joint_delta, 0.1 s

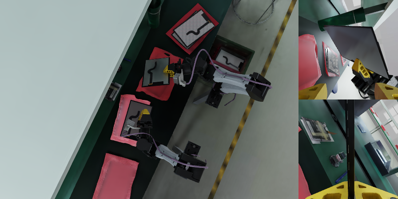R joints -2 60 23 25 -30 -58, 333 -157 203, 86 48 -18, 43 -47 77, 2. L joints 2 91 33 54 68 -75, 344 84 202, 40 -92 -3, -18 -10 98, 43. Camera 291 136 1486, 4 -9 -99, -91 -42 0

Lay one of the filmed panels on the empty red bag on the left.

R468647528648198265498 L487586585508582395501
